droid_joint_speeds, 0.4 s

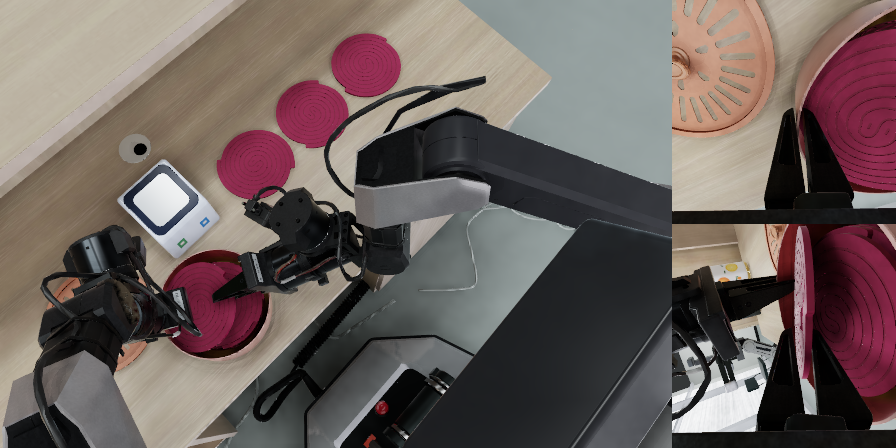R joints 38 146 -59 -70 17 70, 389 47 76, 48 78 -41, -21 -35 -91, 11. L joints -23 142 -108 33 4 10, 440 128 50, 12 -8 -99, -54 -84 0, 3. Camera 171 62 856, 21 -24 -95, -75 -66 0

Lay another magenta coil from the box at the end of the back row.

[0.00, -0.05, 0.06, 0.01, 0.01, 0.00, 1.00, 0.00, 0.00, 0.00, 0.00, 0.00, 0.00, 1.00]
